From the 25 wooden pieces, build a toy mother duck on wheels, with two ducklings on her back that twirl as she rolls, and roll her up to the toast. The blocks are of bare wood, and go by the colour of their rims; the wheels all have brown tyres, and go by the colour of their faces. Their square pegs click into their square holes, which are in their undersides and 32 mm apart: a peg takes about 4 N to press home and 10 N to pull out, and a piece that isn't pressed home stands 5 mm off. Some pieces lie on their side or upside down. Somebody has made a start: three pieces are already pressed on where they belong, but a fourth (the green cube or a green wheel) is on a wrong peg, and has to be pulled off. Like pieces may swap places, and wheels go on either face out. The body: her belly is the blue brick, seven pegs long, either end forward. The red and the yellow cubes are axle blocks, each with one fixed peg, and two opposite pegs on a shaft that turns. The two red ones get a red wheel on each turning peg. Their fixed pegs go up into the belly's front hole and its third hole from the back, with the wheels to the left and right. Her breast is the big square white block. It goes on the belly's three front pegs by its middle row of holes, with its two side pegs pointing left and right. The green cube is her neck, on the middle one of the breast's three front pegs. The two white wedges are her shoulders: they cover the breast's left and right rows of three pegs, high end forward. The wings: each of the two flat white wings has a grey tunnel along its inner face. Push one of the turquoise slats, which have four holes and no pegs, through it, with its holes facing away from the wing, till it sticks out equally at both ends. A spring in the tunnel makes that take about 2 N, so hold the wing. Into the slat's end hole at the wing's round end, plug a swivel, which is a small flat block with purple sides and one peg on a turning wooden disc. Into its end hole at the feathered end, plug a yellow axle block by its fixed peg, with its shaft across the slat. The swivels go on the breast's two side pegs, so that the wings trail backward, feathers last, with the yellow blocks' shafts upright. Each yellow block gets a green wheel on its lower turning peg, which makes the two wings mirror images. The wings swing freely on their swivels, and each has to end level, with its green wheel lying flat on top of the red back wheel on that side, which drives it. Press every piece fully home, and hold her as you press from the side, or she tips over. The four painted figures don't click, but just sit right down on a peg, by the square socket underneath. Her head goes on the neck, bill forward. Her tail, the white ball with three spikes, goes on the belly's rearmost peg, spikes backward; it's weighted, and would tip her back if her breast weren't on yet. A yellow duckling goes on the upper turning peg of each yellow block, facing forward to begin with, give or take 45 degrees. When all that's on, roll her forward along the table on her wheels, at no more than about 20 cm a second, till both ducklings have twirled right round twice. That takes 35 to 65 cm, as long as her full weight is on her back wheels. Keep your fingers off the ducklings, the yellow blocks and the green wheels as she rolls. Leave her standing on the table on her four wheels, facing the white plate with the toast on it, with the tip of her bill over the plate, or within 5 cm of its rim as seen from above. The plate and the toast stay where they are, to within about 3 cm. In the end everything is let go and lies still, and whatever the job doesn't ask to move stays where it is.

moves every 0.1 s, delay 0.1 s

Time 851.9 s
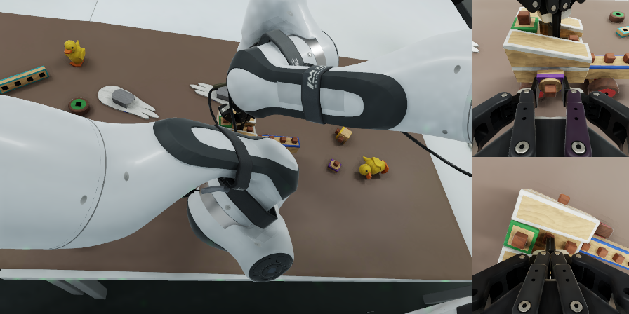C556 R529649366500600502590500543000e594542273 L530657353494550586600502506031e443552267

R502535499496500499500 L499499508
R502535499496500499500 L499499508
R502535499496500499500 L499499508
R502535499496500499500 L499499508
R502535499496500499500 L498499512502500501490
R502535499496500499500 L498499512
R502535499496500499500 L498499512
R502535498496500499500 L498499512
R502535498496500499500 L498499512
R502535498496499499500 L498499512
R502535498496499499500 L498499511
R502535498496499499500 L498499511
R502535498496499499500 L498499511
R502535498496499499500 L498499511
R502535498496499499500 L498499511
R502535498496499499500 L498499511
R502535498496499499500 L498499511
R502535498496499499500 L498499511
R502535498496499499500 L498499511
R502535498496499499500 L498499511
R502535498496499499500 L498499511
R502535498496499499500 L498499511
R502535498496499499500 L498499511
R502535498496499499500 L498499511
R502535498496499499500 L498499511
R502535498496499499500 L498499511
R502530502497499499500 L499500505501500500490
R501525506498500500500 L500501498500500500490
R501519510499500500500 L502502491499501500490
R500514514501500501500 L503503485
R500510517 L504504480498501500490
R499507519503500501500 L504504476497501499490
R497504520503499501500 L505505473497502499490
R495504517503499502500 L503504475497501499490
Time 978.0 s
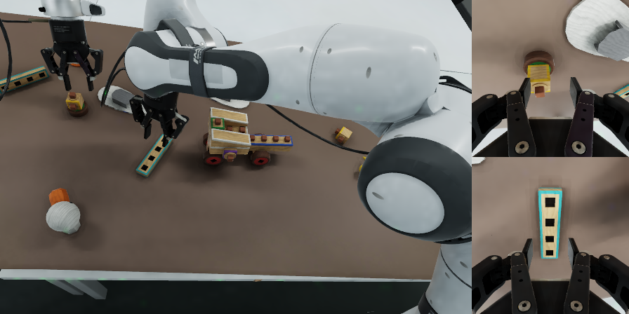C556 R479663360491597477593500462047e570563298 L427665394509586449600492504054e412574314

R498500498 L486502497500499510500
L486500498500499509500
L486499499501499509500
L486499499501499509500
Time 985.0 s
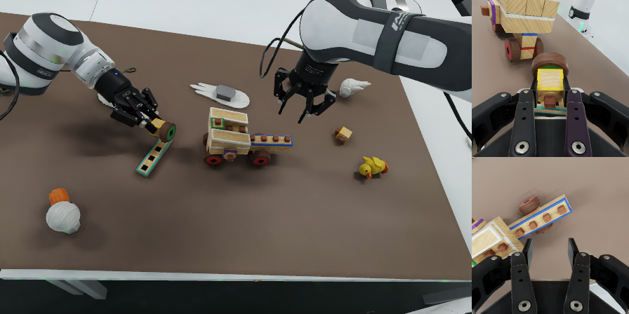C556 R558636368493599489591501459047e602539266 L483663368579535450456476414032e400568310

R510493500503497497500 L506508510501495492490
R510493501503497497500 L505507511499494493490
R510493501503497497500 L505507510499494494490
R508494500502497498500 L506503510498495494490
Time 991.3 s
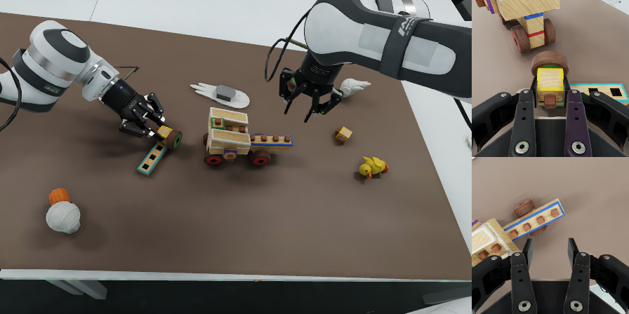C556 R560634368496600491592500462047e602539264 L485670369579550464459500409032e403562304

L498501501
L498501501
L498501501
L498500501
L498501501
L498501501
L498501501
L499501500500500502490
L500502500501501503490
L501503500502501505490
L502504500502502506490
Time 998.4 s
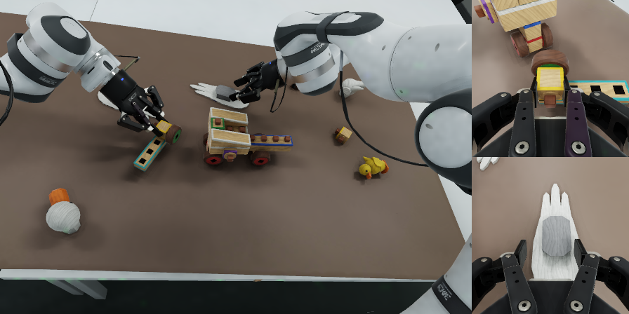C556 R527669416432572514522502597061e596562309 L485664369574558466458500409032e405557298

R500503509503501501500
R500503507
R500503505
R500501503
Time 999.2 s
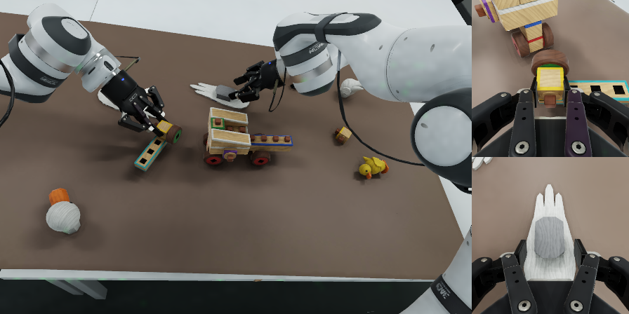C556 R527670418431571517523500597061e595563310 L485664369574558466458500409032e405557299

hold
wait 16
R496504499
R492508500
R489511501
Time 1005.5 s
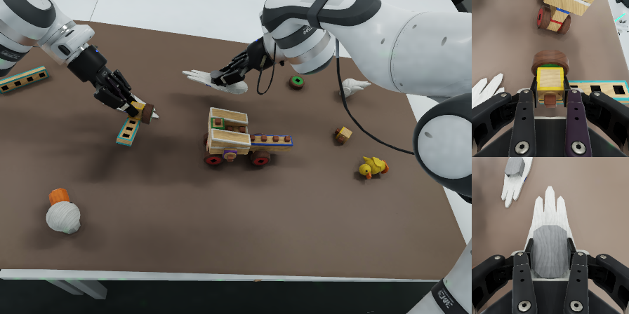C556 R513648409433574502527523593042e592558303 L462652377568567470513449415032e402552292

R468434451472510495490 L428464523458456532490
R461452444467512493490 L430466523460456531490
R454471436462513490490 L442474519467463526490
R449482432460514487490 L454481515473471521490
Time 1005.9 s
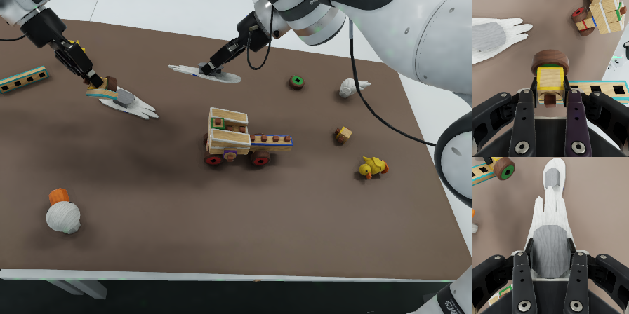C556 R503633391437576482539551577042e590554297 L441641384561574472561434457032e400551289

R447490432462513485490 L476497507482483514490
R445496434464513484490 L493510500488491509490
R446505439471510486490 L510528493492497506490
R447512442476508488490 L520541488494499505490
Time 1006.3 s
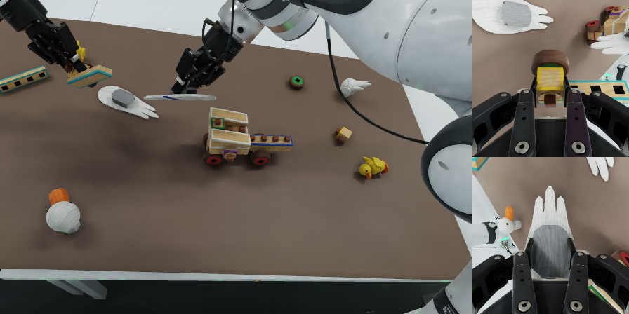C556 R488633368447574459558567546042e585555296 L436639384559576472572435475032e400551289

R457511456484506492490 L528550484496500505490
R466507467489504495490 L532553482497499504490
R479498483494503498490 L529543480497499503490
R487491494498503501490 L525533479498499502490
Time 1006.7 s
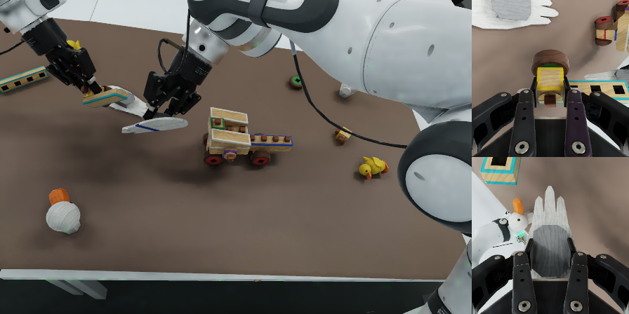C556 R478640355453572449567567533042e580557297 L445653379556577470573437476032e402551289

R492487500 L519518479
R492486501500502503490 L515508478
R492486501500502503490 L511501481
R492486501500502503490 L508497484
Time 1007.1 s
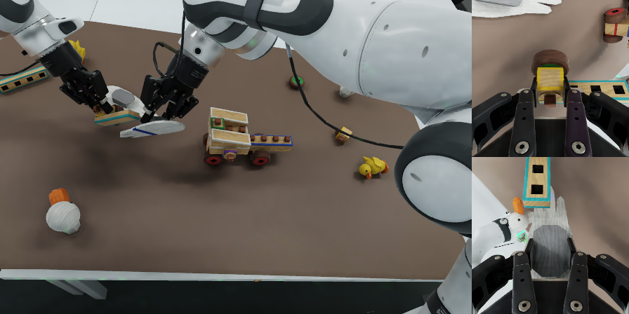C556 R478640355453572449567567532042e580558297 L449659373555577468574437476032e403550288

R493487501500501503490 L506496490
R494489501 L506497495
R496492500 L505499499
R498495500 L506500501
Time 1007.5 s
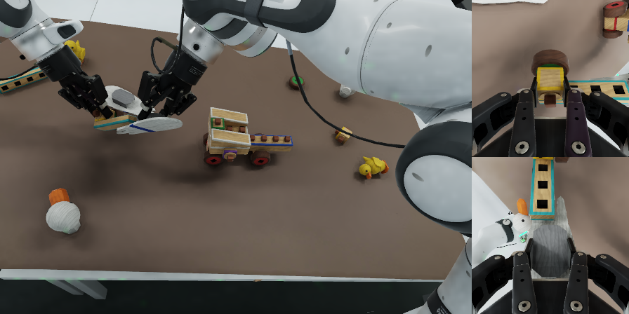C556 R476638355451571450566568532042e580557297 L450657370555577469574437477032e404549285

R499498499 L505501501
L503500501
hold
hold
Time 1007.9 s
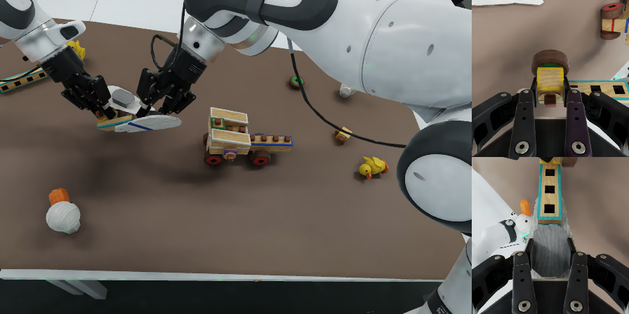C556 R476637355450571450566569531042e580557297 L451658370556577469574437477032e404548285

L498500501
hold
hold
hold
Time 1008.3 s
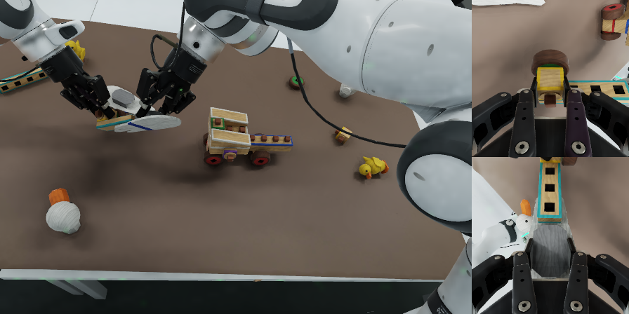C556 R476637355450571450566569531042e580557297 L451658370556577470574437477032e404548285

hold
hold
hold
hold
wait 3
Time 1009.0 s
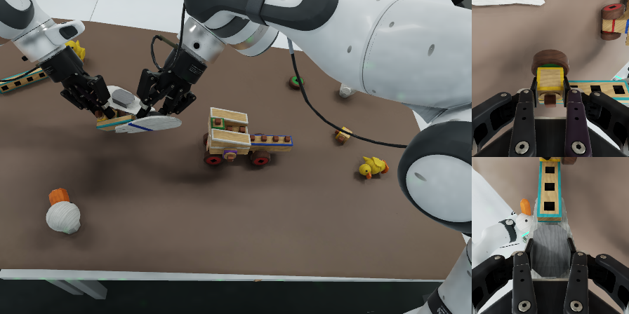C556 R476637355451571449566568531042e580557297 L451658370556577470574437477032e404548285

hold
L501500499
L502499498501500501490
L502499497
L503499496502500501490
L502499496
L501499497
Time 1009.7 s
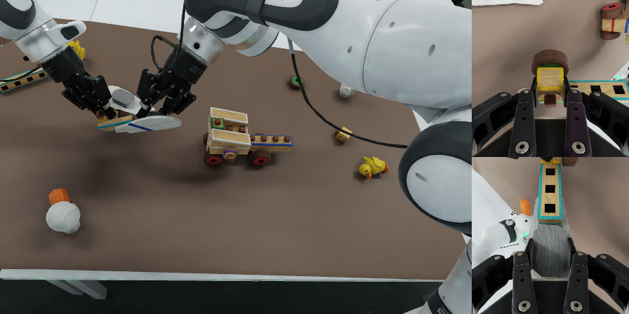C556 R476637355450571450566568531042e580557297 L452657370556577469574437476032e404548285

L500500497
L499500497
L499500497
L499500497
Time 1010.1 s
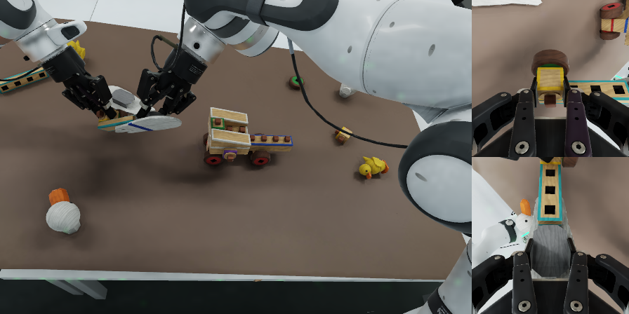C556 R476637355450571450566568531042e580557297 L452657370556577470574437476032e405548284

L500500497
L500500498
hold
hold
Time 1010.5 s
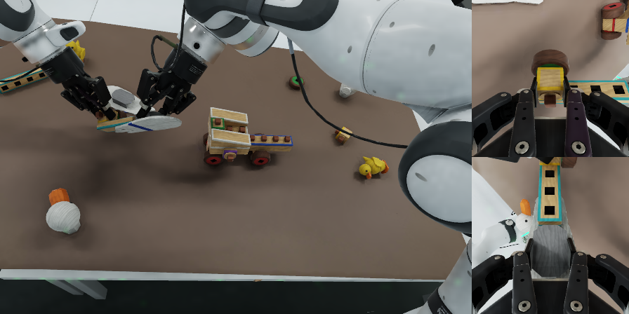C556 R476637355450571450566568532042e580557297 L451657369555578471575438476032e405548283

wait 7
L500501500
L499502498
L500502497
L501501496
L503499496
L504497496500499500490
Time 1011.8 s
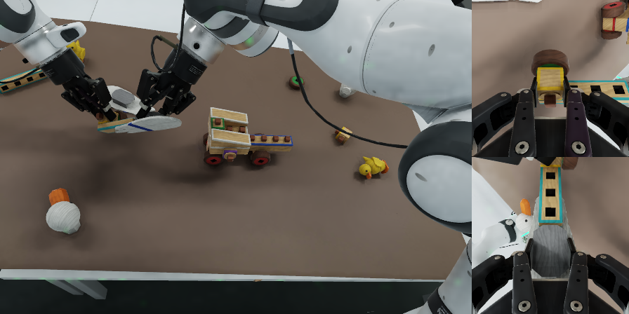C556 R476637355450571450566569532042e580557297 L452658368555578471575438476032e405547283

L505495496
L506494495
L506492495
L506492495499499501490
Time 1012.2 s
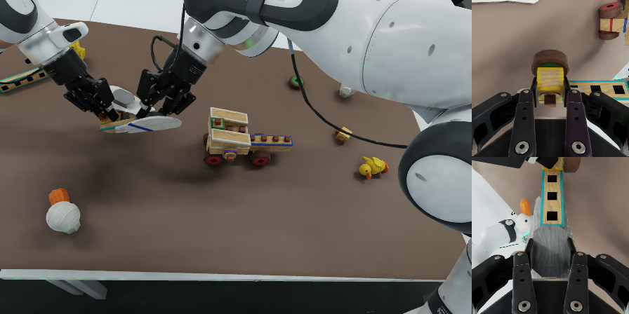C556 R476637355450571450566568532042e580557297 L454657368556578471574438476032e405547282

L506491495
L506491495498498500490
L504493495
L503494495
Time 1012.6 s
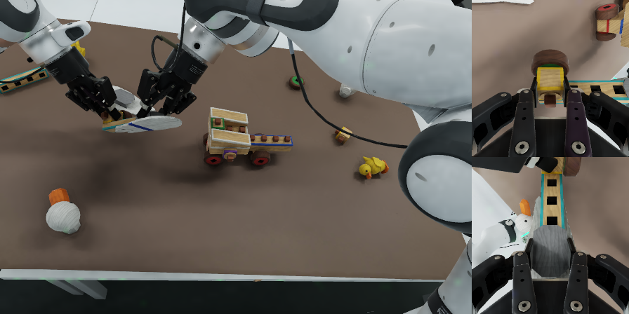C556 R477637355450571450566568531042e580557297 L455656368556578471575438477032e405547282

L503494495
L502494495
L502494495
L502494496
L502495497
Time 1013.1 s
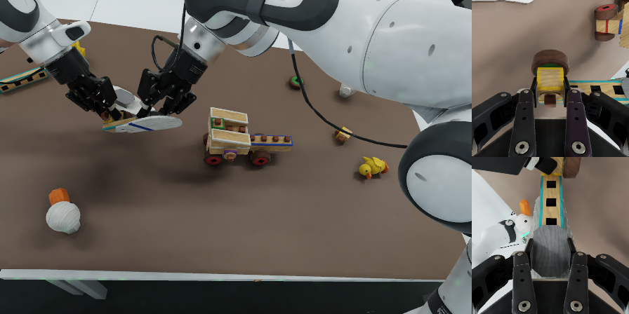C556 R476637355450571450566568532042e580557297 L456655367556578471575438478032e405547281

L501497498
hold
L498501500
L498501501
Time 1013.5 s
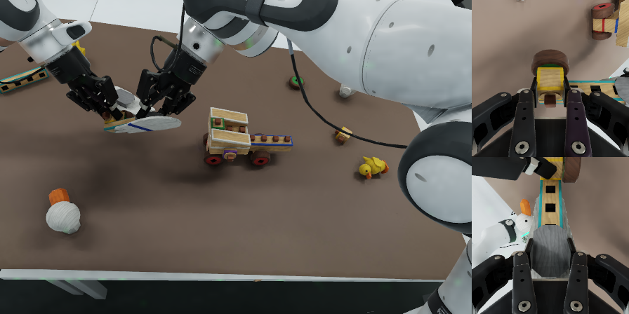C556 R476637355450571450566568532042e580557297 L456654367556577471575437479032e406546280

L498501501
L498501501
L498501501
L498501501
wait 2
L503498499
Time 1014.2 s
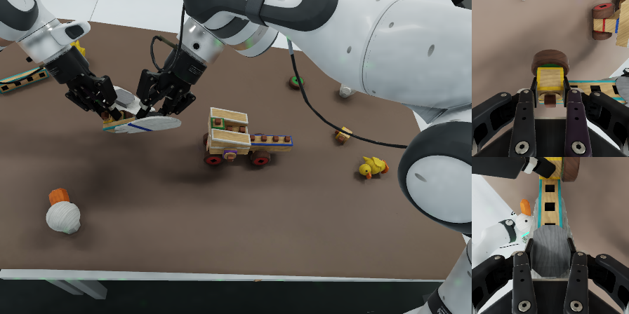C556 R476637355450571450566568532042e580557297 L456654367556577471575437479032e406546280

L507495498
R500500501 L510493497
L512490496
R499500501 L514488495
R499501501 L515486495
R499501502 L517485494
